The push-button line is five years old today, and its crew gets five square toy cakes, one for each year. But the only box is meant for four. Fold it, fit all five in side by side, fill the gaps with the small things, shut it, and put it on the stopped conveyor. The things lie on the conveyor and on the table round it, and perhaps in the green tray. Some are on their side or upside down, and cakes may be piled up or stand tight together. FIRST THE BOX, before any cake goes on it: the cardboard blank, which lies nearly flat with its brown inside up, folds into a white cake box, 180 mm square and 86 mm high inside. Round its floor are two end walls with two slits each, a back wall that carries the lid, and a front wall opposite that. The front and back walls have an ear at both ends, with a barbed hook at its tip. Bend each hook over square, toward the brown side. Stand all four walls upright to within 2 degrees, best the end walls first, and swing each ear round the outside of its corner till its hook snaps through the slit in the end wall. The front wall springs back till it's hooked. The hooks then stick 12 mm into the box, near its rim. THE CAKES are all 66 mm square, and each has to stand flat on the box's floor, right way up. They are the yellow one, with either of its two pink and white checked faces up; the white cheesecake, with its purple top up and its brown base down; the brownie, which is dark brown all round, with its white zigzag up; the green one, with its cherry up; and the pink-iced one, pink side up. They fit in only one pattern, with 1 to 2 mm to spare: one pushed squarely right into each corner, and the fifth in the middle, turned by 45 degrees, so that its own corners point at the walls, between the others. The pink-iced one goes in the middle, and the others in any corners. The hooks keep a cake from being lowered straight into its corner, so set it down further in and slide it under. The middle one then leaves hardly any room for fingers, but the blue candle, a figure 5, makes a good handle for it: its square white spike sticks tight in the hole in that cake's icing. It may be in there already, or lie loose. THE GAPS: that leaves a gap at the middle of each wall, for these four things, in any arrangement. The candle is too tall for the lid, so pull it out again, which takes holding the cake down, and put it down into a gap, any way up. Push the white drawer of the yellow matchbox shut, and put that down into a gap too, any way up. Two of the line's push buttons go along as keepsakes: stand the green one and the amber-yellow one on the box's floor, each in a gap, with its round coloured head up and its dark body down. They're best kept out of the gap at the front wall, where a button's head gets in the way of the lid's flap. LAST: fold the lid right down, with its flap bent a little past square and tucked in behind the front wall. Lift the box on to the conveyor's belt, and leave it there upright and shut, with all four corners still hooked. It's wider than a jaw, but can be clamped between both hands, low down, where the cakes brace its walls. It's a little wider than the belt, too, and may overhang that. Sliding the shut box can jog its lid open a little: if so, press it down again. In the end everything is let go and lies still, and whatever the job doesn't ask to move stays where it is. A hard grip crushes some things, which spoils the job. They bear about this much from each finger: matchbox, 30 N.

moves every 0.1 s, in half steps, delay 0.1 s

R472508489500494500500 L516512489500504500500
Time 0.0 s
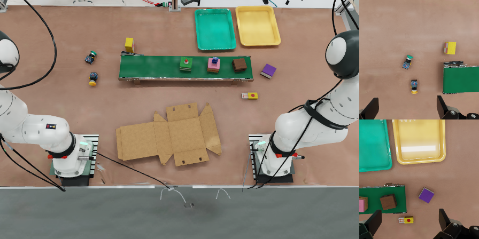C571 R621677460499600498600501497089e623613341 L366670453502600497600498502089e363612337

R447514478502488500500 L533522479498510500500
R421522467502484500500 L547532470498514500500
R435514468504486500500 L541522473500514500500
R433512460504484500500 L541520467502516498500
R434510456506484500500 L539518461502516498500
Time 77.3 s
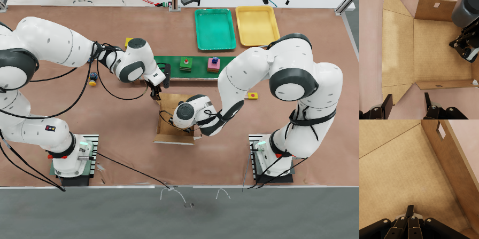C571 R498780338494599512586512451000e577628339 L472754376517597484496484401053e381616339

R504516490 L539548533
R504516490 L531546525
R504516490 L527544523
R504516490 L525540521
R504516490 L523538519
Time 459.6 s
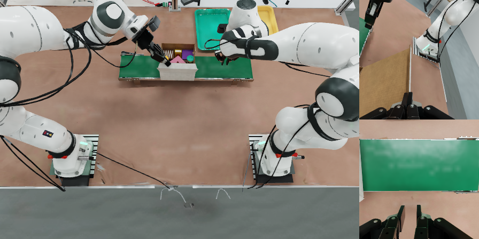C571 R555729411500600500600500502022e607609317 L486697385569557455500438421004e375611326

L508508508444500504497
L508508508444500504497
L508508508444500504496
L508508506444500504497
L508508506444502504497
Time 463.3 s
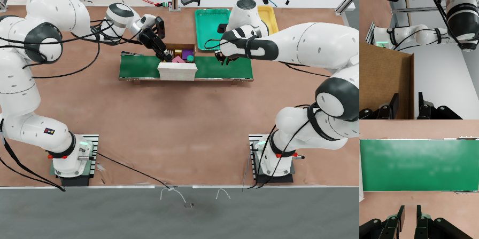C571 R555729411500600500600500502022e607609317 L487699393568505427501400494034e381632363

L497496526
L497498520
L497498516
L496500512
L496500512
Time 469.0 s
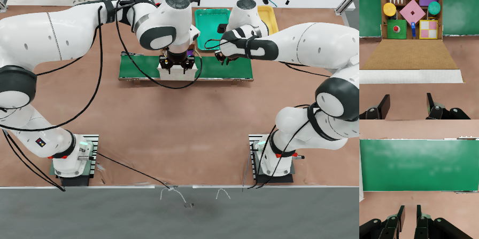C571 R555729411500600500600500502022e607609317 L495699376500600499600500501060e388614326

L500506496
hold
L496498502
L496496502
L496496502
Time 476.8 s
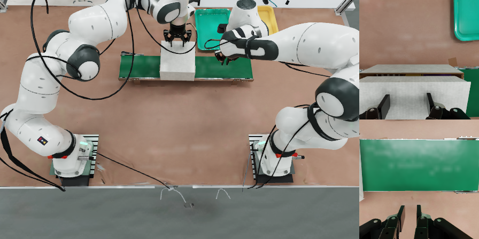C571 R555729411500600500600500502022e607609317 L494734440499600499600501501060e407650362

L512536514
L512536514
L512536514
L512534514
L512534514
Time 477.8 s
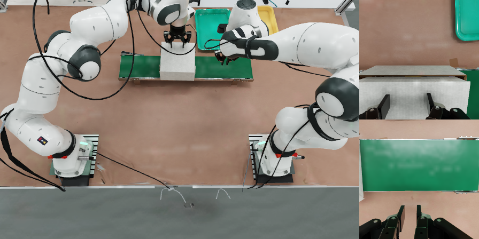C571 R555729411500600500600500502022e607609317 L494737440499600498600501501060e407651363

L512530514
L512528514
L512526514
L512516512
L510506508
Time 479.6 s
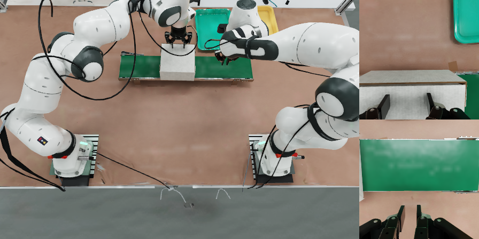C571 R555729411500600500600500502023e607609318 L496740443499600499600501500060e408654364

R422504485500500500509 L500472498
R408502487502502502514 L500466514
R402500491500502502514 L499462528
R406500493500502502513 L495460534
R400502493498502504514 L496466548
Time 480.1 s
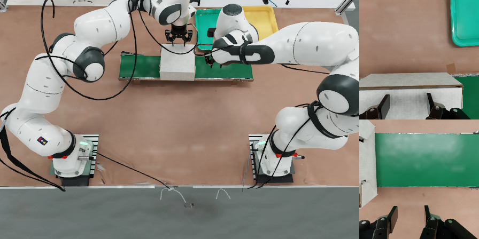C571 R541731406502600502600498502046e608610323 L496738446500600500600500499060e410659365

R396504490496502504514 L498474552498500500500
R420502493496502506512 L502480546
R424504489494502506500 L502484544504500494500
R452502496 L503486528504500494500
R470498499 L500480514
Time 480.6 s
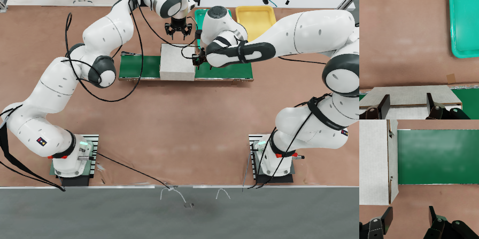C571 R527732404499600501600501501060e611612335 L496738455501600502600499499060e414673367

R484496501 L494472502e504514500
R492496504 L494466496e502504498
R496494504 L498466490496498498500e502500498
R496496502 L498466492492492494500
R496496502 L494472496492490494500
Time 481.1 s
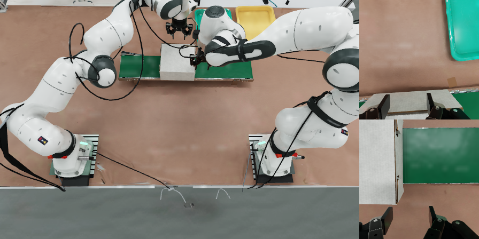C571 R526732404499600500600501501060e612613339 L496738456500600504600500495060e415678367

R496498502 L494474494494492496500
L498474488494494498500
L503470484494494498500
L503468484496494498500
L500470488
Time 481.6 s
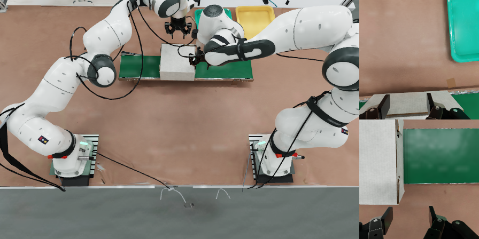C571 R525732404499600500600501500060e612613340 L496737456502600502600498498060e415679368

L498478492
L496486496
L496492498
L496494498
L496498498
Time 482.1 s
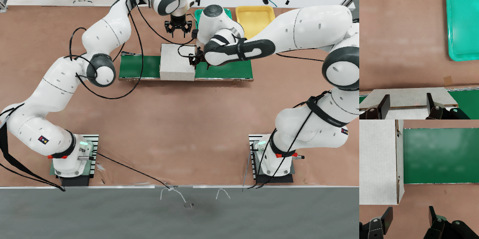C571 R525732404499600499600501500060e612613340 L496734456503600502600497500060e415678367

L496500496
L498502496
hold
hold
Le504500496
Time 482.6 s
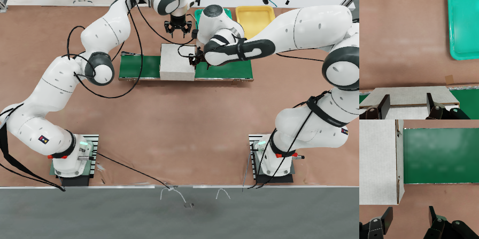C571 R525732404499600499600501500060e612613340 L495734455501600501600499500060e414676368

L502500506e506506496
L506502502
L500514502494498496500
L496528506494496496500
L494532506494496498500
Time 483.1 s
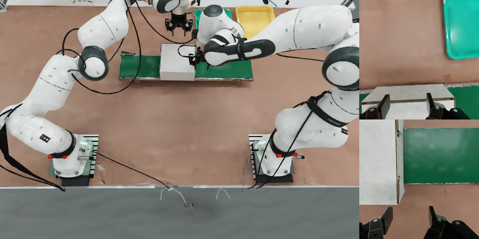C571 R525732404499600499600501500060e612613340 L496731455501600504600499498060e413674368

L496532506494496498500
L496528506
L498522506
L498510508
L502496508
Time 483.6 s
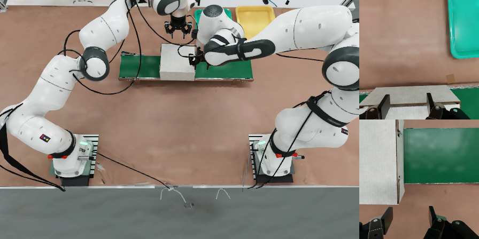C571 R525732404499600500600501501060e612613340 L495736455500600501600500499060e413676368

L504486508
L504482504
L502488502
L500494500
hold
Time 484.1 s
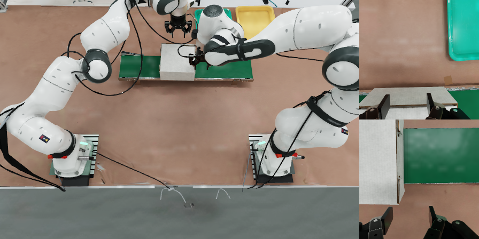C571 R525732404499600500600501501060e612613340 L496734455503600501600497500060e414678368

L496502502
hold
hold
hold
L500496500
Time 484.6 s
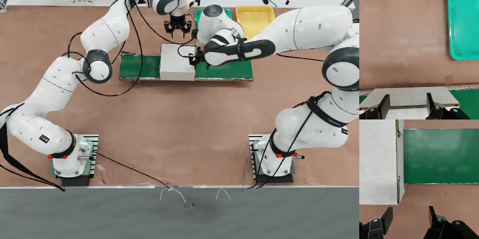C571 R525731404499600500600501501060e612613340 L495735455502600501600498500060e415678368

L500496500
R474508493 L500504502502502502500
R444514486 L500514502500502504500
R419520477498502500500 L502522500
R399526472 L502528500
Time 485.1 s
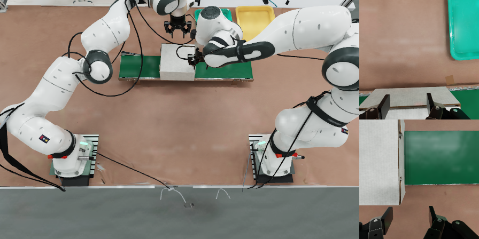C571 R521731403501600504600499500060e611614342 L495736455501600501600499499060e415679367

R395532474492502502500 L504532502498502504500
R401536481490502504500 L504534502
R424534487488502502500 L504530504
R436534490490502502500 L506524504
R444532494490502500500 L506518504
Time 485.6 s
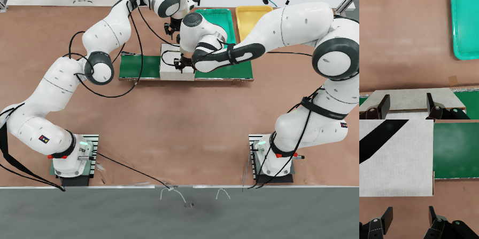C571 R506733399500600503600500499060e606619351 L495739455499600501600501498060e415679368

R448530492492500500500 L508514502
R452528490492500500500 L508514502
R458526491494500500500 L506512502
R464526493494500500500 L504510502
R470526493494500500500 L502506502
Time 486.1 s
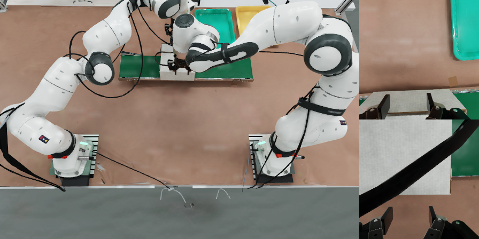C571 R499735398499600503600501498060e603623355 L495740455500600501600500498060e415680368

R472526495494500498500 L502504502
R472528495494500498500
R472528493494500498500
R476528493494500498500
R482526495494500498500
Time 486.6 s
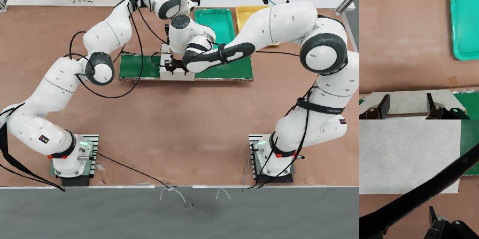C571 R496735397500600503600501498060e601624357 L495741455500600501600500498060e415680368

R488526498494500498500
R490524498
R492524498
R490524496
R490522496
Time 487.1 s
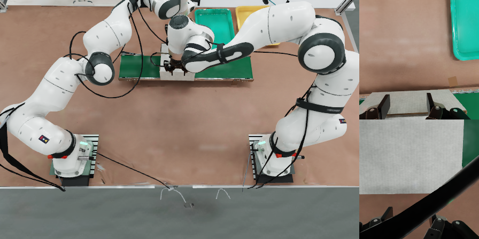C571 R496736397500600502600500498060e600626358 L495741455500600501600500498060e415680368

R492516498
R494508500
hold
R502496502
R504494500
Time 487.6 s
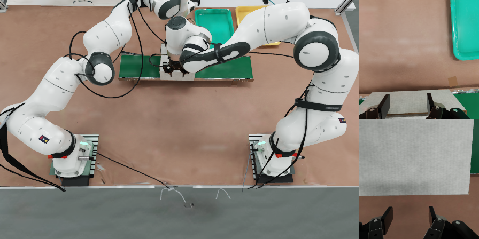C571 R494739397500600499600500498060e599628361 L495741455500600501600500498060e415680368

R504496498
R504496498
R504496498
R504496498
R504496498
R506496500
R506496500
R506498498
R504500498
R504502496
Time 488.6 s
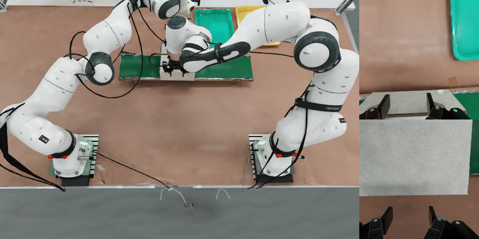C571 R494738397500600500600500498060e599628360 L495741455500600501600500498060e415680368

R504502496
R504502496
hold
hold
hold
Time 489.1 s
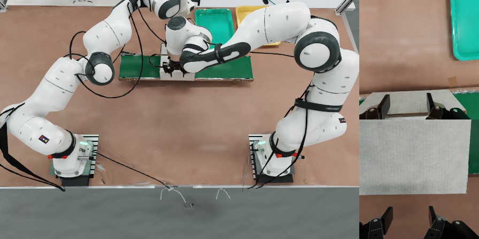C571 R495738397501600500600499499060e599627360 L495741455500600501600500498060e415680368

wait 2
R500514502 L500510498498500500500
R500528504 L498520498
R498540504 L498526498498498502500
R496544506498500504500 L498528498
R492544508 L500526500
R488534506 L502516500
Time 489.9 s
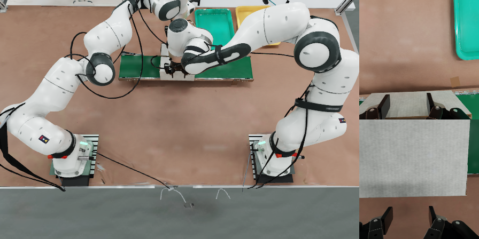C571 R497742397501600500600499498060e600627360 L495744455499600500600501498060e415681368

R486526504 L504508502
R486518504 L506504502
R486514508 L506502500
R486514512 L506500496
R485514516 L504502492
R485514518 L504502488
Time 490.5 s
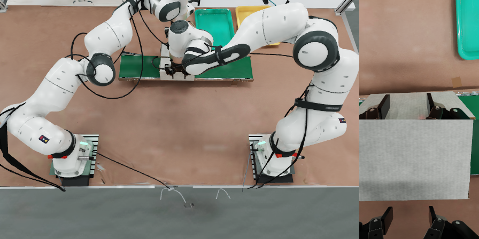C571 R497744397501600500600499498060e600628361 L495745455499600500600501498060e414681369

R483512519 L503500484
R483512521 L493494480
R481510521 L487484478
R481510523 L489482476
R479512519 L491482478
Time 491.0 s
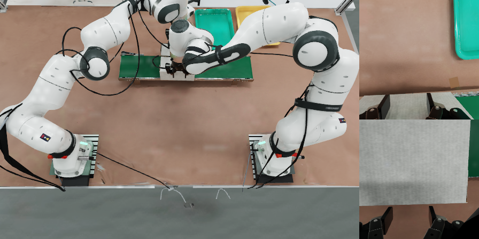C571 R497744399501600500600499497060e600628361 L496747454502600499600498499060e410677371

R479512515 L493486482
R480512513 L492488486
R480512511 L492488490
R480512511 L494488490
R480512511 L494488492
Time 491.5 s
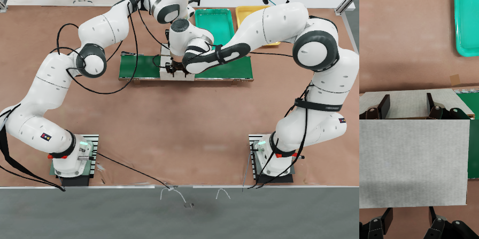C571 R497744400500600501600500497060e599629362 L496747453501600499600499499060e408673372

R482512509 L494490490
R484510505 L494500488
R490504504 L496508488
R496500504 L500514490
R502496504 L500514492
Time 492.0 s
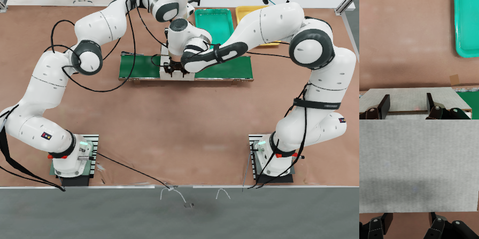C571 R494746401499600499600501498060e599631364 L495744452500600501600500499060e406670373

R506494502 L502510492
R506494502 L502508494
R506494502 L502506494
R506496502 L502504494
R506496502 L502504494
R506496502 L502504494
R506496502 L502504494
R506496502 L502504494
R506496502 L502504494
R506496502 L502504494
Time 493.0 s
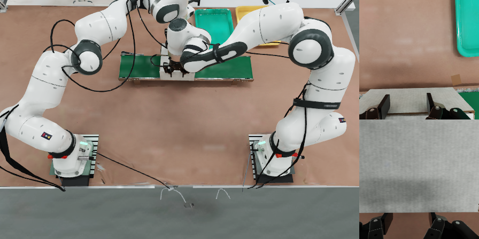C571 R494746401499600499600501499060e598632364 L495745452499600501600501499060e406670373

R506498502 L502504496
R504498502 L502502496
R504500502 L502502496
L502502496
L502502496
L502502496
L502502496
L502502496
L502502496
L502502498
L502502498e508506494
R502500494 L502502504
R500500486 L504502510
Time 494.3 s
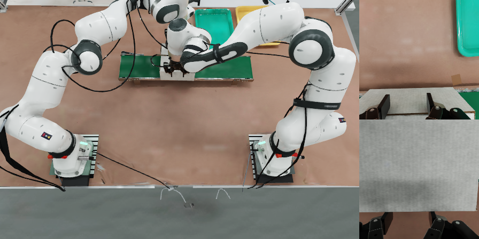C571 R495745401500600500600500499060e598631364 L495745452499600501600501499060e406671373

R501500478 L503500518e543554481
R499500472 L503498524e563580468
R497502472 L505498526e559574468
R495502474 L505498526e551560470
R493478472 L483484529e510502492
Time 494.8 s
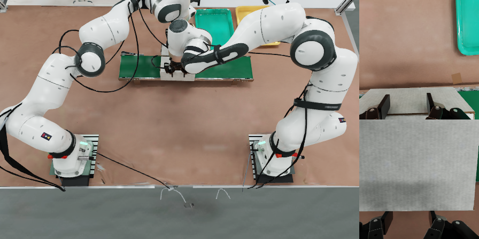C571 R496745400500600501600500500060e599629362 L496744451498600500600502498060e409676372

R491454472 L465470529
R499432470 L445448532e439406522
R509416468 L435426530508502502500e425382523
R537424469 L413418531512502506500e409360519
R561442466494496500500 L389416532514504510500
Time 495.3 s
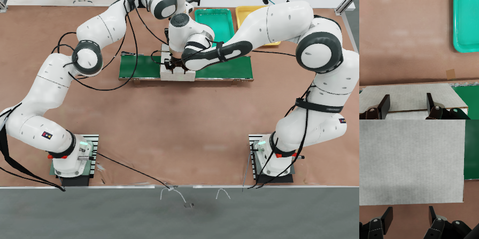C571 R497733401499600502600501497060e602624357 L494741451505600493600495501060e404673374

R575462463494496500500 L381424530514504510500
R585472461494496498500 L381438524512506508500
R585474463 L385450520512504506500
R581474465 L391454516512504504500
R581472469e497450354 L396452512512504502500
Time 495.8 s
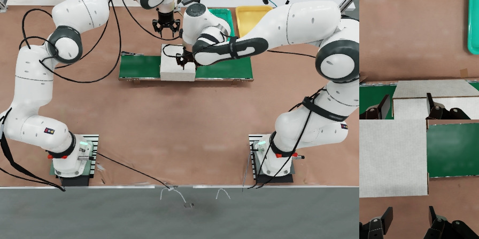C571 R514726400500600499600500497060e608615343 L478730453501600495600499501060e390655376

R581472471e478458333 L396448512510506502500
R575472475 L400448512510506502500
R555476478506498500500 L419458515510506502500
R545482480506498498500 L429464518512506500500
R535488479 L439468518512506500500
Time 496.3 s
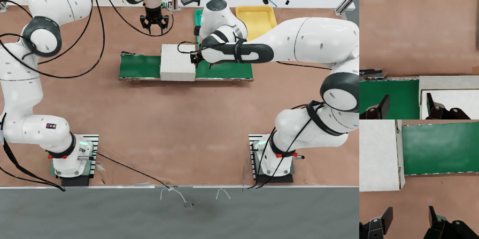C571 R528721399500600500600500496060e607610321 L464724452500600495600500502060e378645374

R529490479 L443470518512506500500e469446469
R523492479498494502500 L445470520510506500500
R515494475496494502500 L447470522510506500500
R507496470494494502500 L449472526512506500500
R501498468494494502500 L453474528512506500500
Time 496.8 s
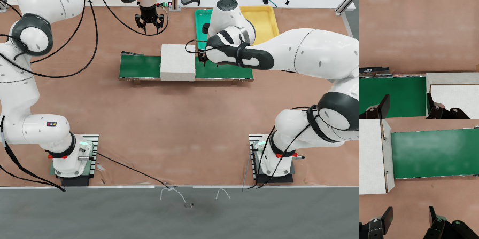C571 R536718401500600503600500496060e605609311 L460721450500600494600500502060e374641372

R499498468494494502500 L455476528512506500500
R499498468494494502500 L455476526512506500500
R497498468494494502500 L457476527512506500500
R491500468494494502500 L463476527512506500500
R487502468494494502500 L467478527510504500500
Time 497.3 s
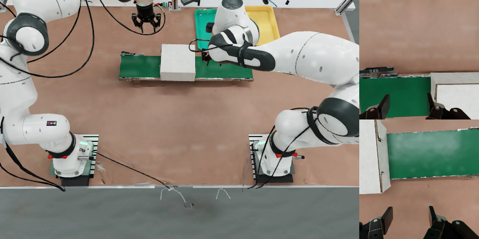C571 R539717401500600503600500496060e605610307 L456720450500600495600500501060e372639371

R483504465492494502500 L471478527510504500500
R481506465492496502500 L473480527510504498500
R479506467492496502500 L473480527510504498500
R479506467492494502500 L473480527510504500500
R483506473494494502500 L473482523510504500500
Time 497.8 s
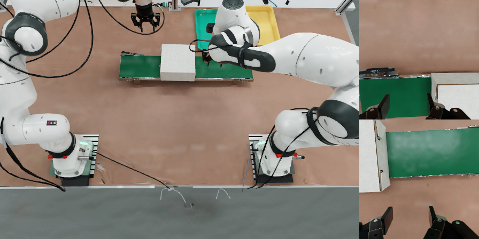C571 R539717399500600501600500497060e605610306 L455719452501600496600500501060e371637370

R487504484 L481488515508504502500
R494504492 L490496508
R498502498
L504504500
L506504500
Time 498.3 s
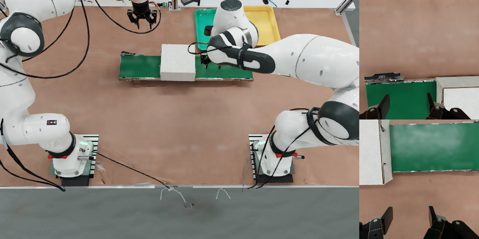C571 R537718397499600500600501499060e605610306 L452717454499600500600501499060e371635368

L506502502
L506502502
L506502502
L506502502
L506502502
L506500502
L504500502
L504500504
L504500504
L502500504
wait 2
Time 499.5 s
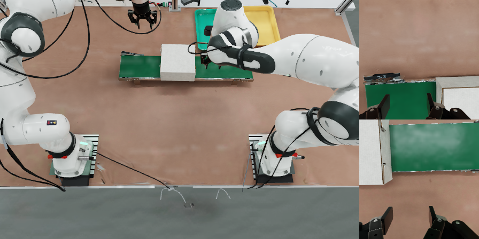C571 R537718397499600500600501499060e605610306 L452717454499600500600501499060e371635368

hold
L502504500
L502502500
L502502498
hold
hold
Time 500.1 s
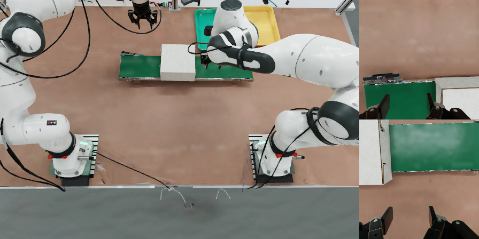C571 R537718397499600500600501499060e605610306 L453718454500600500600500499060e371635368

hold
hold
hold
hold
hold
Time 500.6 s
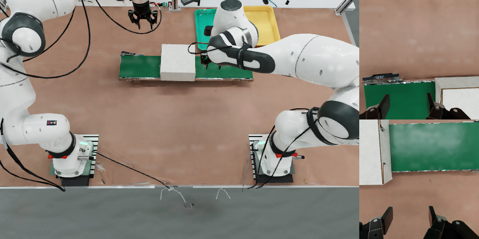C571 R537718397499600500600501499060e605610306 L453718454500600500600500499060e371635368

hold
hold
hold
hold
hold
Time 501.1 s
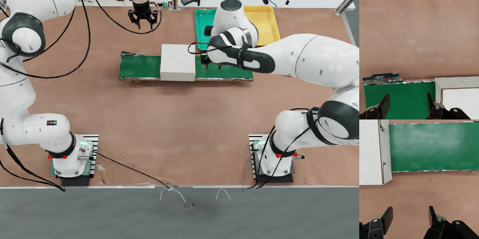C571 R537718397499600500600501499060e605610306 L453718454500600500600500499060e371635368

done
